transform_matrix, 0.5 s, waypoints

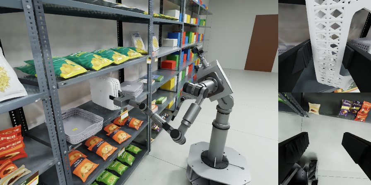R 525 -426 -424, 32 -3 -95, 0 -100 3, 72. L 846 445 141, 94 -33 -1, -33 -94 -1, 49. Base. Head 26 32. Camera 204 1488 615, 36 -87 -34, -92 -38 0
right matrix: 0.946 -0.004 0.325 0.525 0.006 -1.000 -0.028 -0.426 0.325 0.028 -0.945 -0.424; gripper: 0.072
left matrix: 0.003 -0.332 0.943 0.846 -0.015 -0.943 -0.332 0.445 1.000 -0.013 -0.008 0.141; gripper: 0.049
base: 0.000 0.000 0.000
head: 0.449 0.563

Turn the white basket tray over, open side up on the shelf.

right matrix: 0.945 -0.004 0.326 0.525 0.005 -1.000 -0.028 -0.426 0.326 0.028 -0.945 -0.424
left matrix: 0.179 -0.283 0.942 0.823 0.494 -0.802 -0.335 0.455 0.851 0.526 -0.004 0.122; gripper: 0.006
base: 0.000 0.000 -0.001
head: 0.448 0.561
